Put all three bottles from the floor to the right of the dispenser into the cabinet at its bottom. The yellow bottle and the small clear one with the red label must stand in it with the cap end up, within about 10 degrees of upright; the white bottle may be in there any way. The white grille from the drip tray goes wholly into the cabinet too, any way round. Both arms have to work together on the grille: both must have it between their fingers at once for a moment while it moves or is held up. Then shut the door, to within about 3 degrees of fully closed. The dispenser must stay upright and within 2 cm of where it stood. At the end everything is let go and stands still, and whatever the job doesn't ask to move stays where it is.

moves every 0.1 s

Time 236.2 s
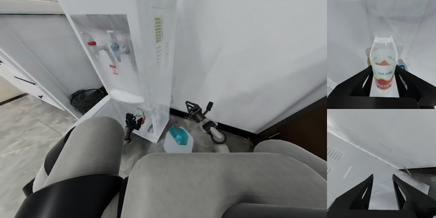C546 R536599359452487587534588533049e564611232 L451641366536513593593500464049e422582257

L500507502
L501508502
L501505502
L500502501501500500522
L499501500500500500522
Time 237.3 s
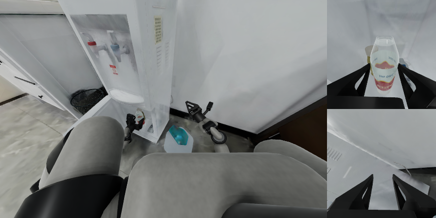C546 R536599359452487587534588533049e564611232 L451643367535513593593500465069e424583257

hold
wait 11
L495500487
L491498475
L485501458
L484505448497500500500
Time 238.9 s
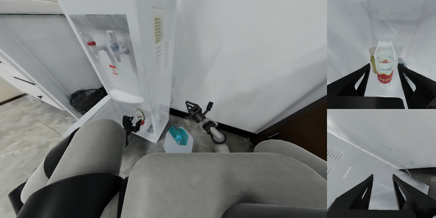C546 R536599359452487587534588533049e564611232 L447640358535511593594501465069e419578253

L485508441494501500500
L485507441493502500500
L484506440493503500500
L485506438493504499500
L485508436492504499500
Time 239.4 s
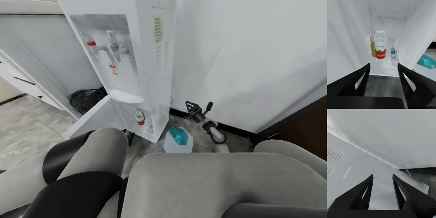C546 R536599359452487587534588533049e564611232 L440641329538519590592496462069e410562247

L486507435492505499500
L486506435492505500491
L484506436491505500491
L479506437490505500482
L474506439490505501488
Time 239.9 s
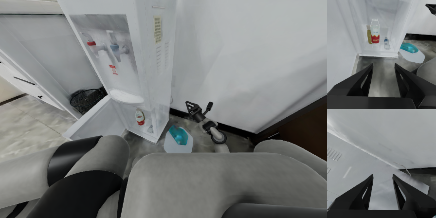C546 R536599359452487587534588533049e564611232 L432642300546529584589489455050e408551247

L462506446488504504477
L456505453486503505484
L446503473486502508475
L440503489486502510484
L445502499488501510485
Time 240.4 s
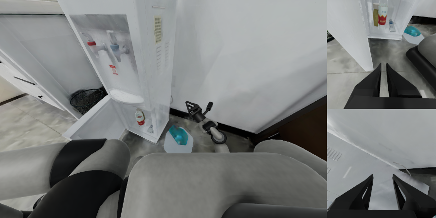C546 R536599359452487587534588533049e564611232 L408644285543553573589488456010e408543250

L452500504491501509495
L466499504494501506492
L475499504496501504500
L488500502
L495500501
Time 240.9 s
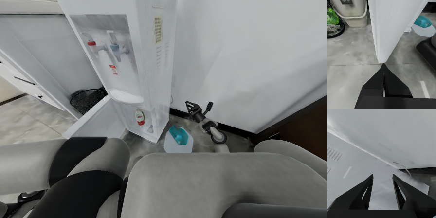C546 R536599359452487587534588533049e564611232 L395644286539562568589491456000e408540252

hold
hold
L489500510
L478499521
L474497532501499500500
L479499532500498499500
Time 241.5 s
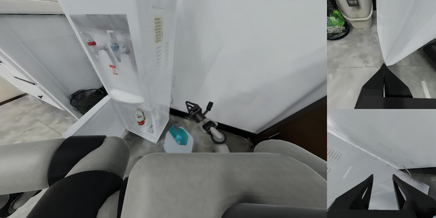C546 R536599359452487587534588533049e564611232 L387643294539563567590491457000e407540252

L482501529500498498500
L501500526500495493500
L520500524500493489500
L525500518500495489500
L525501503500497491500
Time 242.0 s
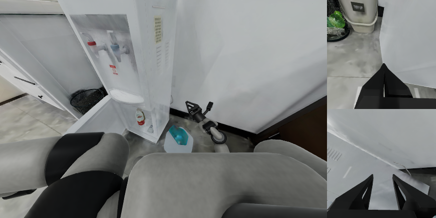C546 R536599359452487587534588533049e564611232 L391643306541558571591480464000e407540253

L530501492500499491500
L539502487500500489500
L538501489500500489500
L536499491501501489500
L537499490501502489500
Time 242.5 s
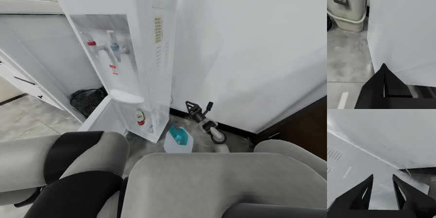C546 R536599359452487587534588533049e564611232 L409643302551549571586463464000e407539252

L521500493500501494500
L523500496500501494500
L531500497501501492500
L541500495500501489500
L527501495500501493500
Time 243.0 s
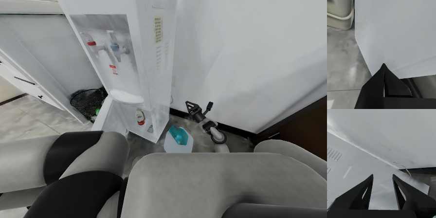C546 R536599359452487587534588533049e564611232 L423643300558542570580453463000e408539251

L525501499500502493500
L530501502500502492500
L540500503501502489500
L527501502501501493500
L524502504501500494500
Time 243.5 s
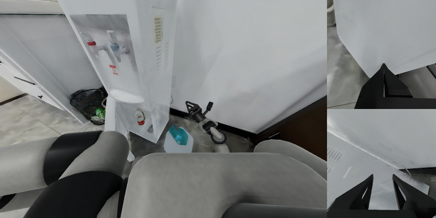C546 R536599359452487587534588533049e564611232 L436643302563533570573444461000e407543250

L530501507500501493500
L539500511501501491500
L525499508501501494500
L521500511501500495500
L526501515501500494500
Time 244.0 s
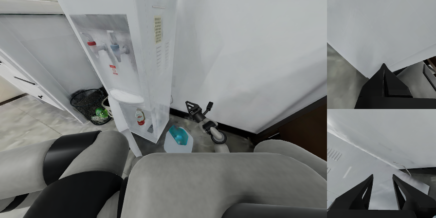C546 R536599359452487587534588533049e564611232 L448643306567527569566436460000e408547249

L534499519503500493500
L535498520502500492500
L532500522502500493500
L526499521502500494500
L523499522502500495500
